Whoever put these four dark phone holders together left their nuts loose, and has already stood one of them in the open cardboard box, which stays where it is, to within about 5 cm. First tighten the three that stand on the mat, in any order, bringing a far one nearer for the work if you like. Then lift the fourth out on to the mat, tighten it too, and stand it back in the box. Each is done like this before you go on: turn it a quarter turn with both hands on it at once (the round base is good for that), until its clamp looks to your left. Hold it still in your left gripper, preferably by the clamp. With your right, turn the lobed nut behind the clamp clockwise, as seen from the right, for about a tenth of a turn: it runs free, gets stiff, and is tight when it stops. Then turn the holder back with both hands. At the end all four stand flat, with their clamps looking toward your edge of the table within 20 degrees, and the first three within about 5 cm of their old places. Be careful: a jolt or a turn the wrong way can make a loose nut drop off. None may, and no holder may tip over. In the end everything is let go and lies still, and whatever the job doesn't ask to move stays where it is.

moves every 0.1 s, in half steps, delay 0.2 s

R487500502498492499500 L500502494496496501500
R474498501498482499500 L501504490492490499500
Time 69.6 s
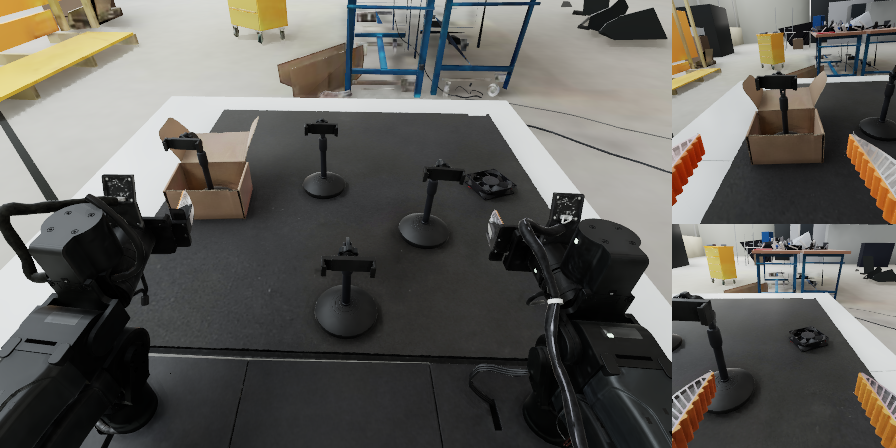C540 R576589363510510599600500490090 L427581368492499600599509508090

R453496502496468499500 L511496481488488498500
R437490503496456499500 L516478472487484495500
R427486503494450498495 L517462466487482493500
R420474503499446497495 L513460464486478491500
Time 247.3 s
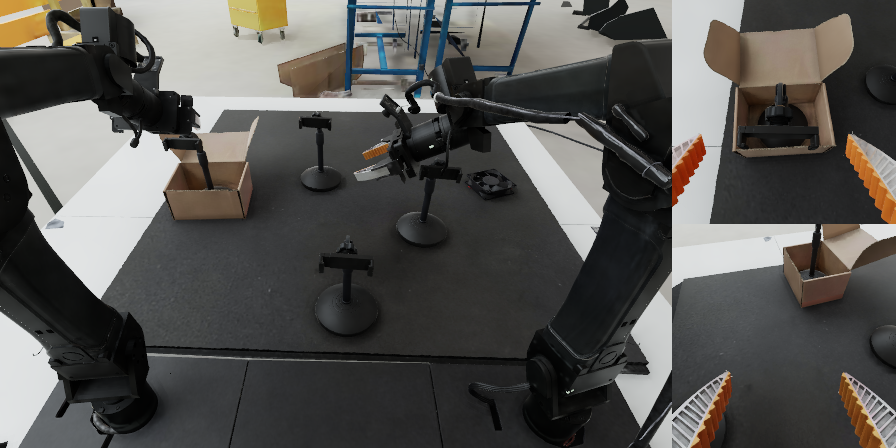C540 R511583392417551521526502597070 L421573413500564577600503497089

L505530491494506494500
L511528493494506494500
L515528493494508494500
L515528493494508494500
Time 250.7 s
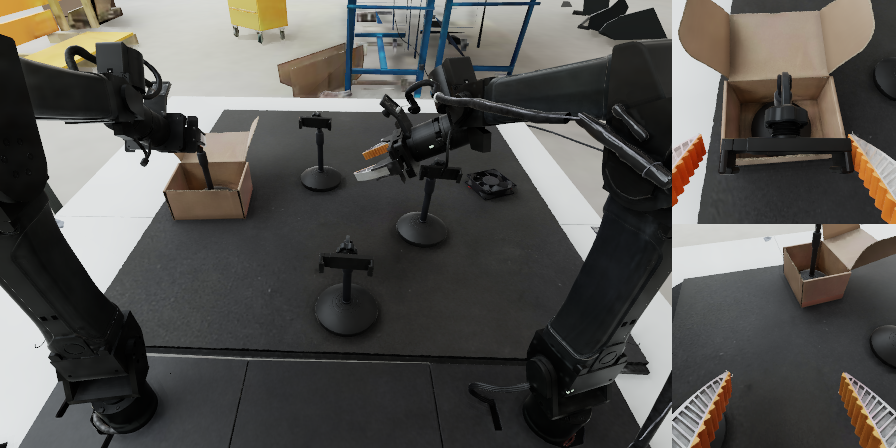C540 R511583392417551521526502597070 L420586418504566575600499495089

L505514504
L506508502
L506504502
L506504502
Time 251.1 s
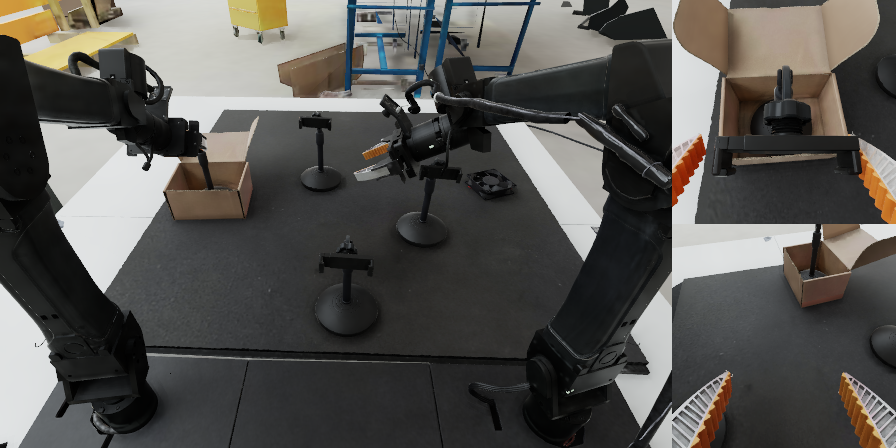C540 R511583392417551521526502597070 L420588419504566575600499496089

L506504502
L506504502
L506504502
L504504501
hold
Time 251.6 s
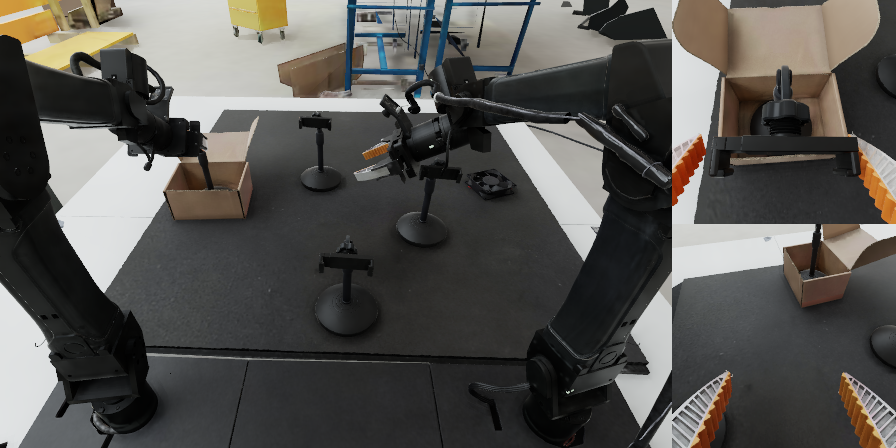C540 R511583392417551521526502597070 L420589419504566575600499496089

hold
hold
hold
hold
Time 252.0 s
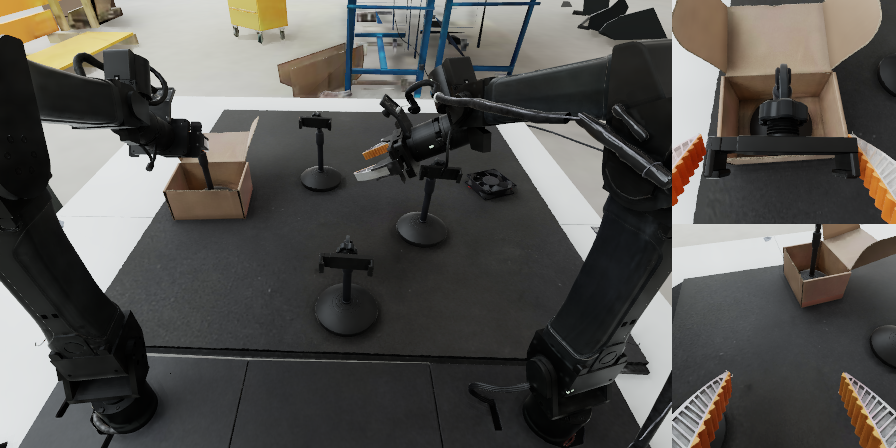C540 R511583392417551521526502597070 L420589419503566575600500497089

L502500501500500500488
L500500500500500500488
L500500500500500500494
hold
hold
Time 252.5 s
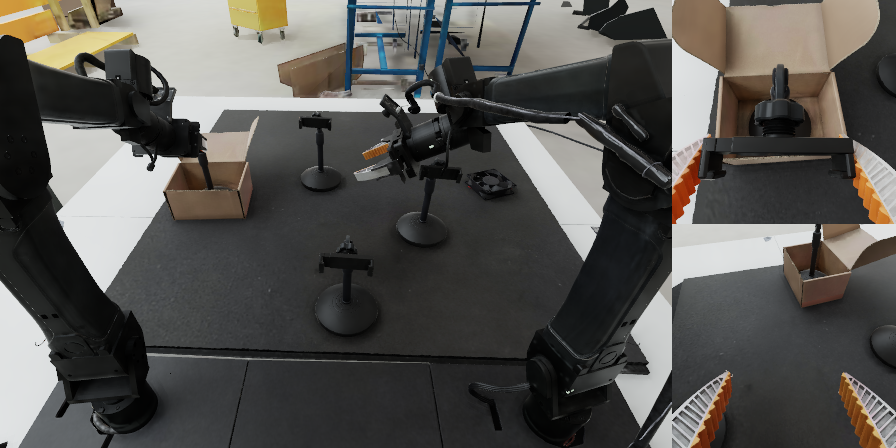C540 R511583392417551521526502597070 L421589419503566575600500496078

hold
L498498499500500500493
L498498499500500500493
hold
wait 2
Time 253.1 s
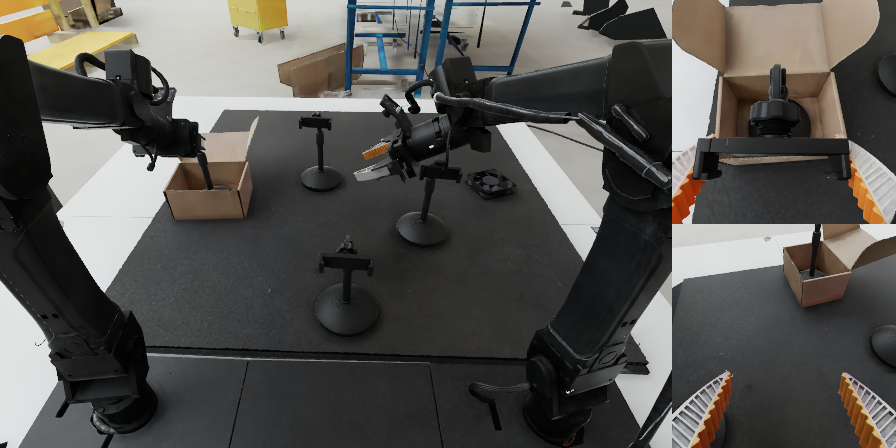C540 R511583392417551521526502597070 L421589419503566575600500496073

hold
L500498500500500500484
L499496502502500501484
L501492504506500502485
L499488508510500501490
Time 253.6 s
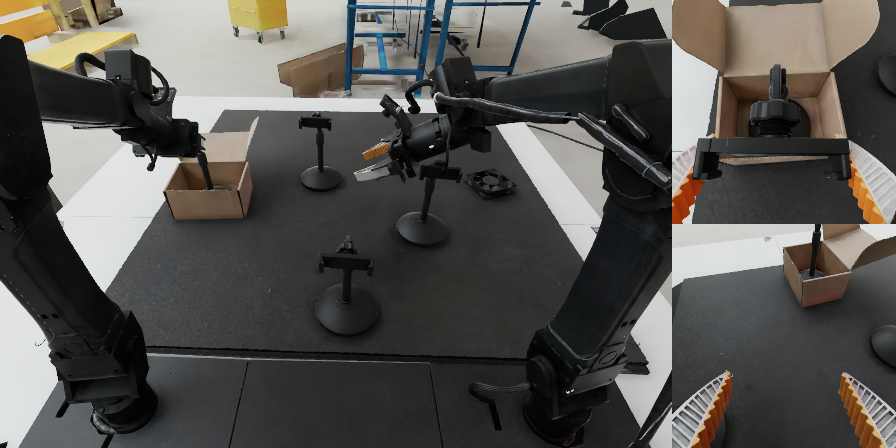C540 R511583392417551521526502597070 L421589419503566575600500496073

L499474510510500501490
L497462509512500502490
L499440508510500501490
L500420506510500501490
L500398506510500501490
L499382508513500500490
L498368512516500502490
L500364511518500502490
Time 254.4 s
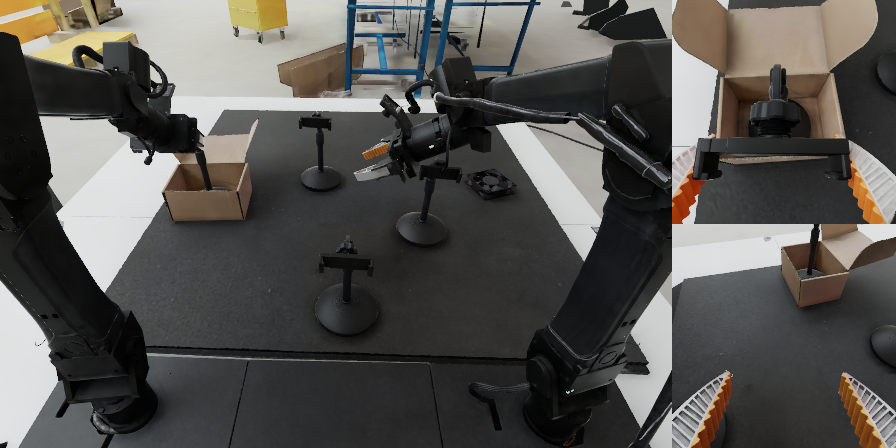C540 R511583392417551521526502597070 L421586418503569572600499496073

L501364509518500502490
L499366508518500502490
L499372510519500500490
L500382513521502501490
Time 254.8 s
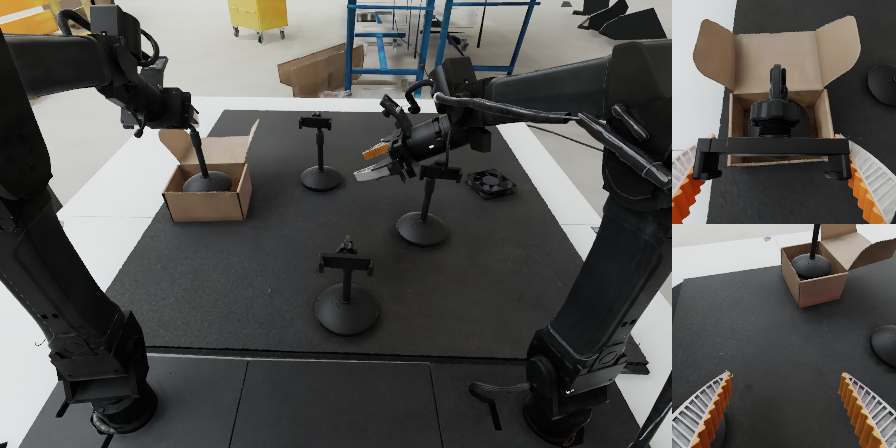C540 R511583392417551521526502597070 L421574419503569573600500497073

L500408511519502500490
L503434510517502500490
L503450510515502501490
L505450510515502501490
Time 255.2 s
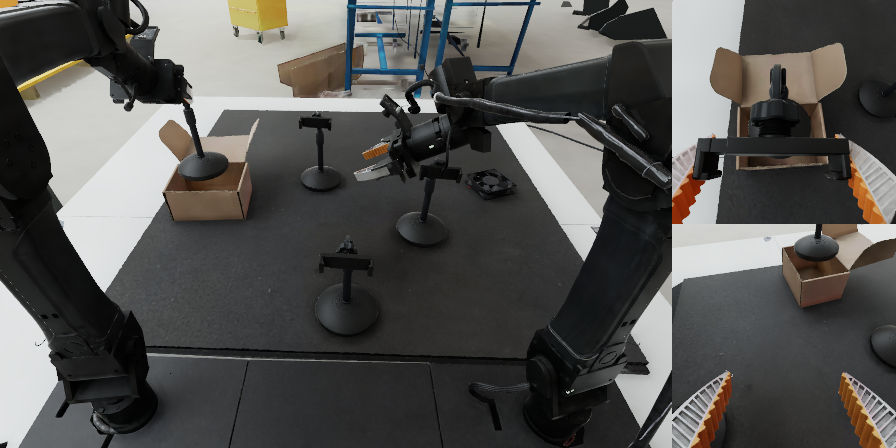C540 R511583392417551521526502597070 L420564420502566575600500497073

L502448511516502502490
L502444513519502500490
L502444513519502500490
L502452511516502502490
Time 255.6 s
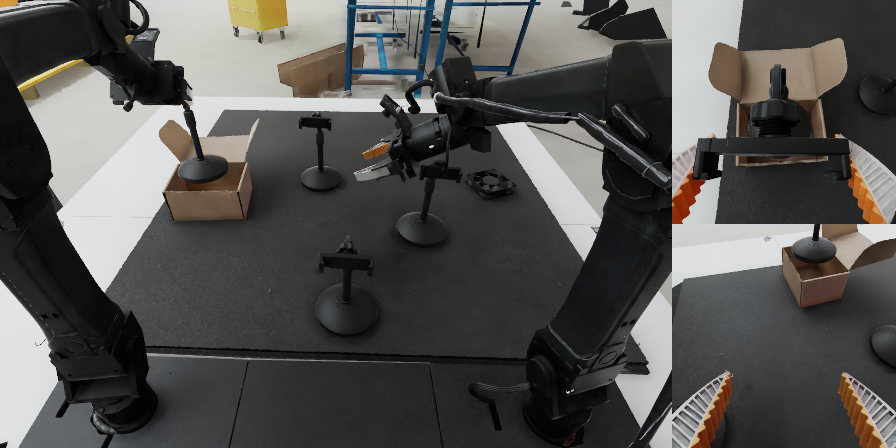C540 R511583392417551521526502597070 L420564419502567574600500497073

L501462509513502500490
L500472506511500500490
L501478504508500501490
L503484503506502500490
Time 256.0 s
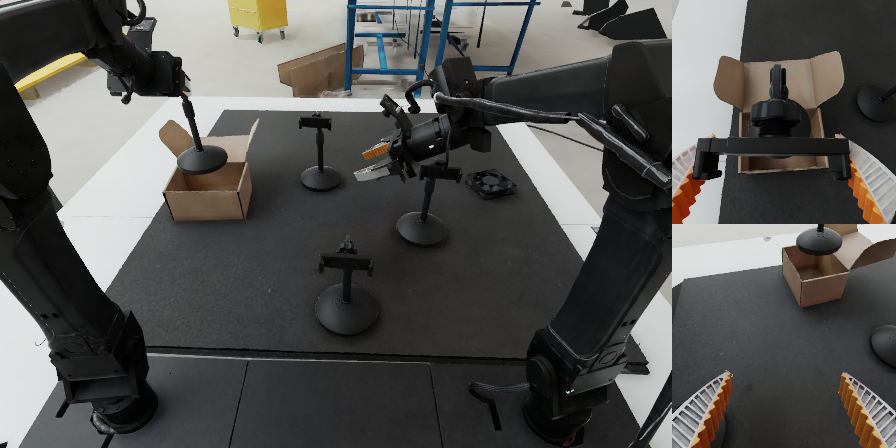C540 R511583392417551521526502597070 L420560420502565576600501497073

L502486501
L500488500
L503490499
L503490499
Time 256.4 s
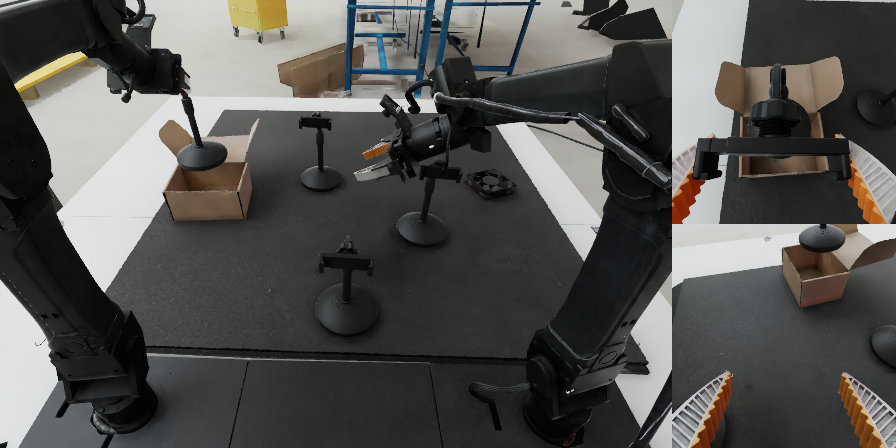C540 R511583392417551521526502597070 L420559421502563577600501497073

L503492499
L503492499
L503494497
L501496498
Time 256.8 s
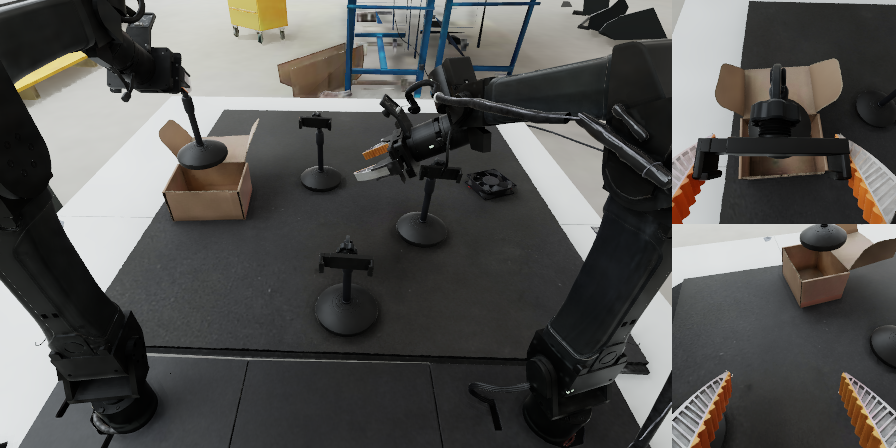C540 R511583392417551521526502597070 L420559421502563578600501496073

hold
hold
hold
hold
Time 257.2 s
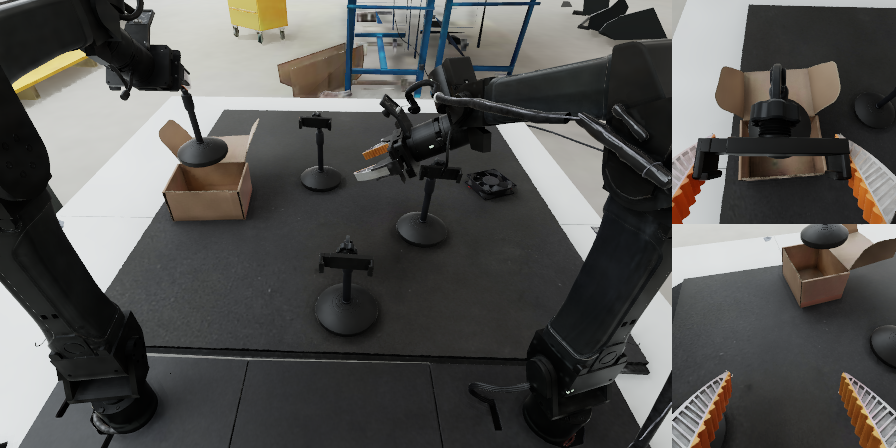C540 R511583392417551521526502597070 L421558421503562578600501496073

hold
L504504482
L508506467
L517508440496498501490
L525520420492496499490
L522532432489496500490
L535544432485494499490
L539552433481490500490
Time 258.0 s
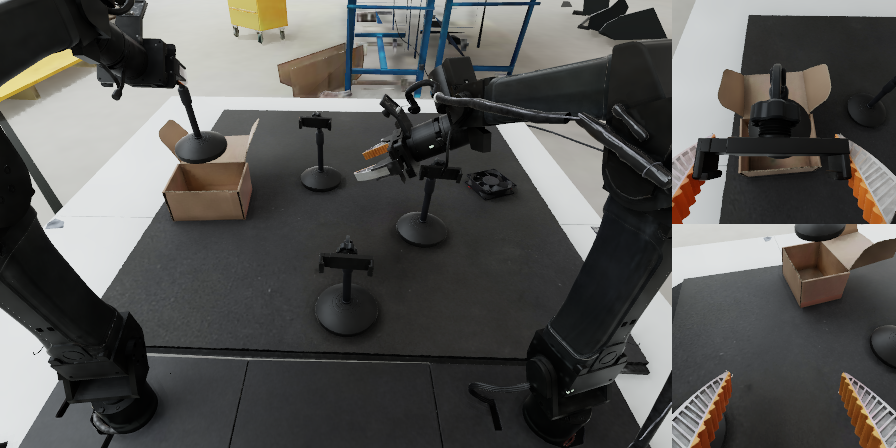C540 R511583392417551521526502597070 L423552413504558582600501495073

L541558432477488500490
L549556435477488500490
L550554437478486501490
L547558445478484503490
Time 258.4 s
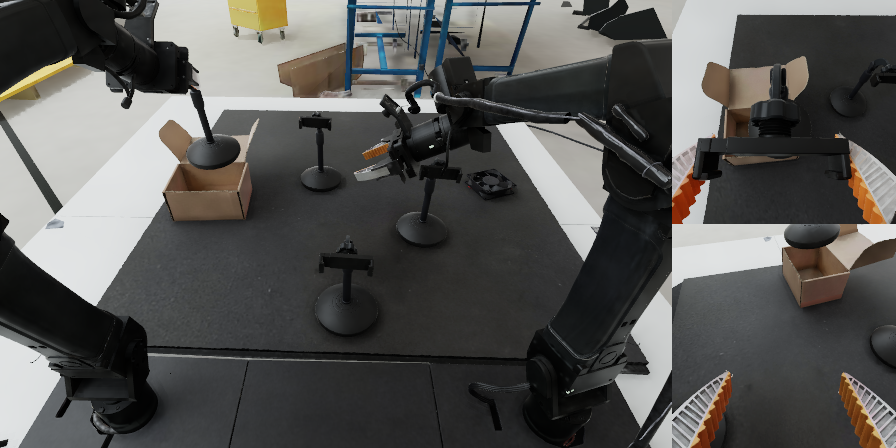C540 R511582392417551521526502597070 L432551404506557582600500493073

L550558450478484503490
L550558456479482505490
L546558461478482507490
R489504507502498501500 L547556464480482508490
